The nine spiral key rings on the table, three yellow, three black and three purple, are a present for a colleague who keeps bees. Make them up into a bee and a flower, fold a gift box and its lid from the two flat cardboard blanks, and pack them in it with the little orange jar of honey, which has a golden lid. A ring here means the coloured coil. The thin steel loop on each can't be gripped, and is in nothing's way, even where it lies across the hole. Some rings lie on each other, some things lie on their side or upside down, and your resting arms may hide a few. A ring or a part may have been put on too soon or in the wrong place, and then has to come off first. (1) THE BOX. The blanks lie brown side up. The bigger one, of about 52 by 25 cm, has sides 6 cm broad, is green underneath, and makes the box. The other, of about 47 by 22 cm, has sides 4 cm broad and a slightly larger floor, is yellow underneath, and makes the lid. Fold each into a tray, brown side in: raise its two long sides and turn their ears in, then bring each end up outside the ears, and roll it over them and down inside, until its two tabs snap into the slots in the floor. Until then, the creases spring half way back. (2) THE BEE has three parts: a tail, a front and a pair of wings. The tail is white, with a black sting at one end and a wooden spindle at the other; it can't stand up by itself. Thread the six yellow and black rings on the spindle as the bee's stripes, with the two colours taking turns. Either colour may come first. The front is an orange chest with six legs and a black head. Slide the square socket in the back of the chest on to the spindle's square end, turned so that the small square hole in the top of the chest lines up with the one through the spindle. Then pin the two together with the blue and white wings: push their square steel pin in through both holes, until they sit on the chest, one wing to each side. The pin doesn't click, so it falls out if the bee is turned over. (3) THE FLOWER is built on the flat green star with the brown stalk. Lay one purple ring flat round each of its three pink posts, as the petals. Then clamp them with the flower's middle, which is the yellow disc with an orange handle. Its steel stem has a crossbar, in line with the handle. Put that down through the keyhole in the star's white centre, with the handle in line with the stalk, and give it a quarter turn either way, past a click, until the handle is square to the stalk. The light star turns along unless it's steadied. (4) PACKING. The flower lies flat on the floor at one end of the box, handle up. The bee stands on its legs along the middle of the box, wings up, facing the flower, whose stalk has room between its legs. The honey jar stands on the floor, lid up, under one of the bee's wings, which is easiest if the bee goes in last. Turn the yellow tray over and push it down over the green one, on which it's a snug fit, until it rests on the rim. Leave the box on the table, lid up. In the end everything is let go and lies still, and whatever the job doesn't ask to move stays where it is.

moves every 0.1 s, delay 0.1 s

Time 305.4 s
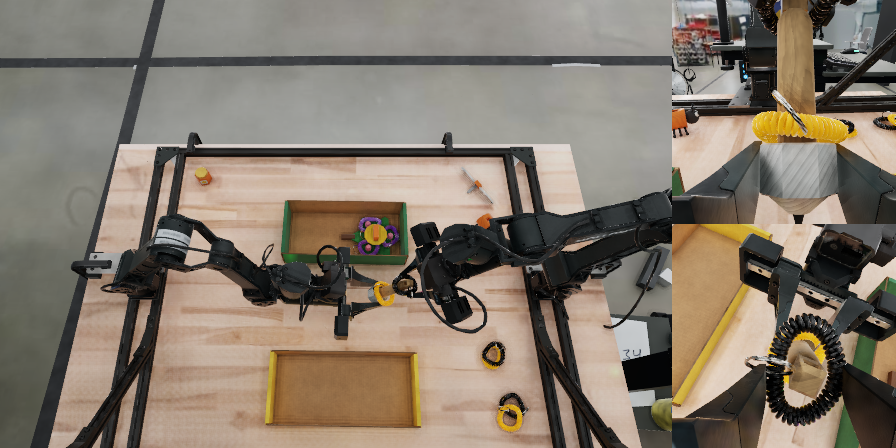C565 R529715316429569489467481592039 L521731317600504496496500400036

R487519501
R487521501
R491514500
R496506500500500500516
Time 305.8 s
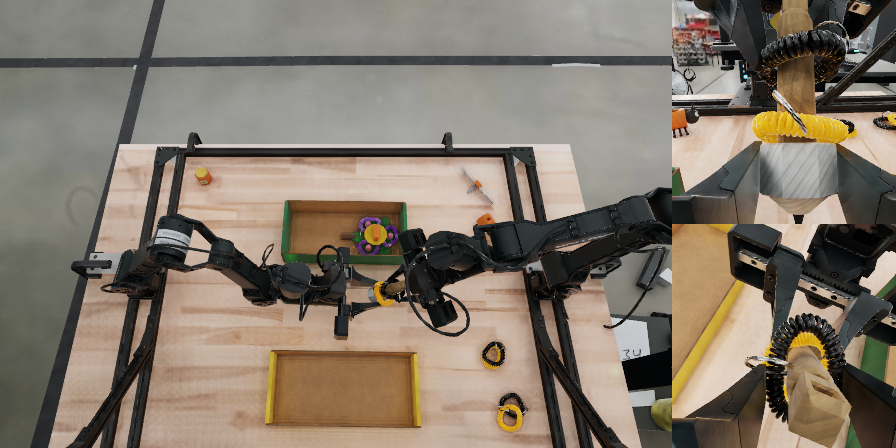C565 R525722317428569489467481592039 L521731317600504496496500400036

R499500500500500500516
R500500501500500500514
hold
hold
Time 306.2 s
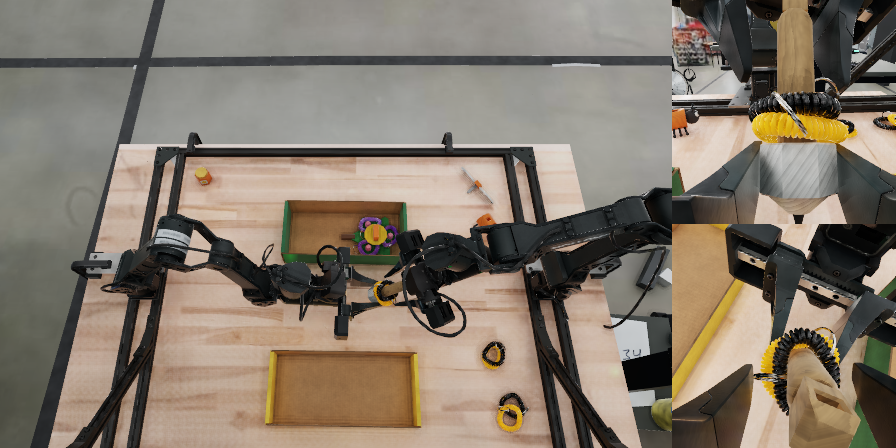C565 R524722317428569489467480592054 L521731317600504496496500400036

hold
hold
R509488500500500500527
R518476500500500500527
R514482500500500500517
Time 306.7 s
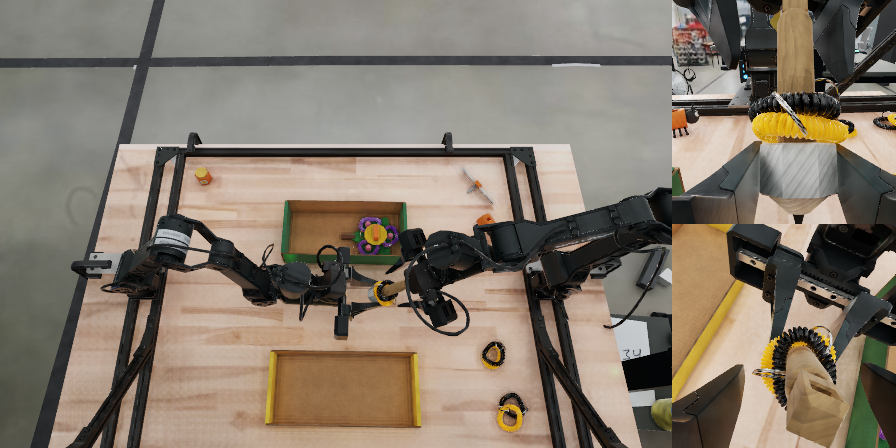C565 R528718317428569489467480592078 L521731317600504496496500400036

R504494500
hold
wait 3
R499493501
R498475500
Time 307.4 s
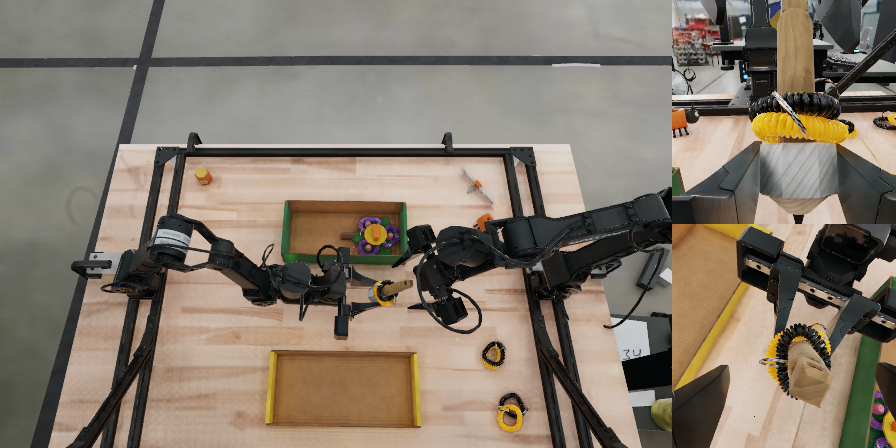C565 R529716317428569488466480592080 L521731317600504496496500400036

R497455500
R500444500
R504448500
R505464500
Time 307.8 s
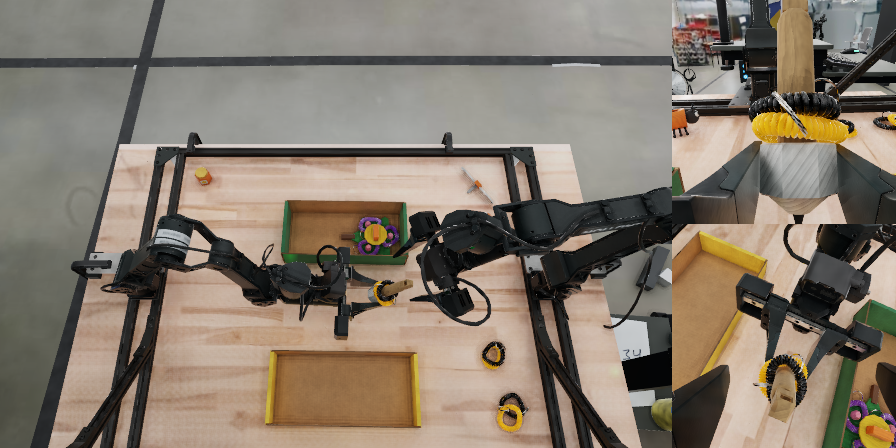C565 R528696317428569488466480592080 L521731317600504496496500400036

R503485500
R500498500
hold
hold
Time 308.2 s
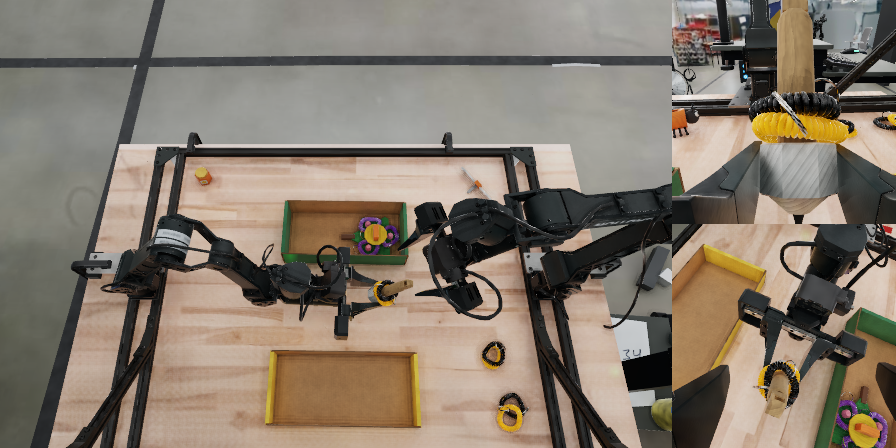C565 R529693317428569488466480592080 L521731317600504496496500400036

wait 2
R501503496500499499500
R501511484500496496500
R503523468500491491500
R507534453500487487500
R515542441501484484500
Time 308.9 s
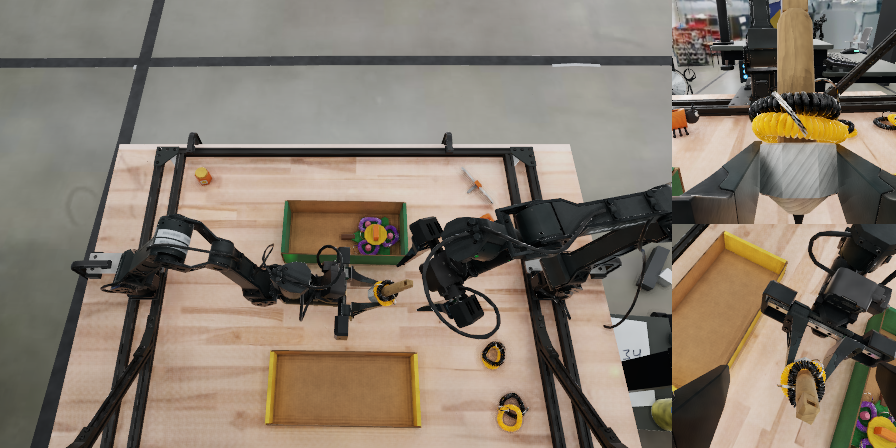C565 R530700306437576482455484588080 L521731317600504496496500400036

R524549433503482481500
R536553430505480479500
R547555433508479479500
R557555438510479480500
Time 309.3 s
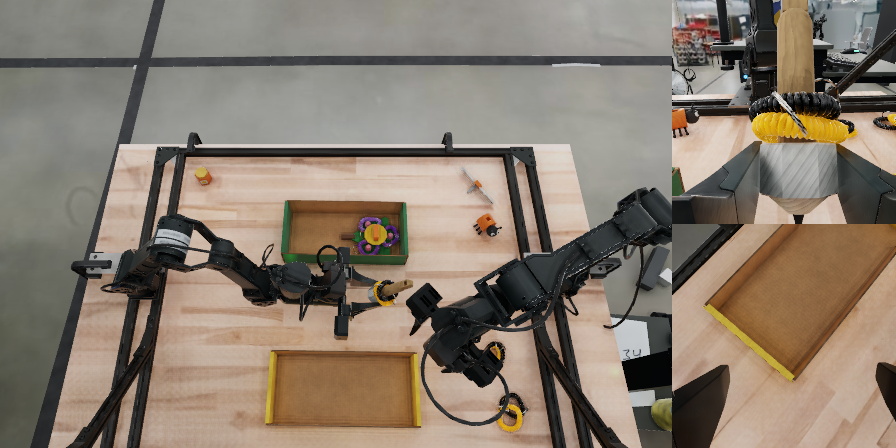C565 R544721279467591475430494571080 L521731317600504496496500400036

R564554447512479481500
R567549458514480483500
R566543469514482486500
R560537480513484489500
